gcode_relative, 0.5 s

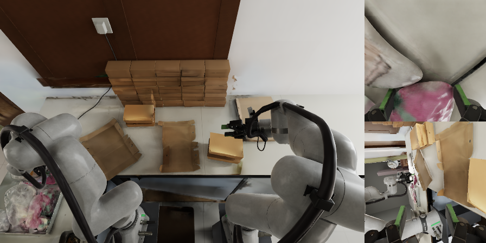R 380 -202 259, 16 91 -38, -6 -37 -93, 67. L 275 783 9, -4 -8 -100, 88 -47 1, 91. Camera -110 -6 1099, 55 2 -84, 1 -100 -2

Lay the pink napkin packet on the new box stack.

T1 G91 G1 X0.0 Y0.0 Z0.0 A0.0 B0.0 C0.0 S66.5
T2 G91 G1 X0.6 Y0.4 Z0.5 A0.4 B0.2 C0.0 S90.7
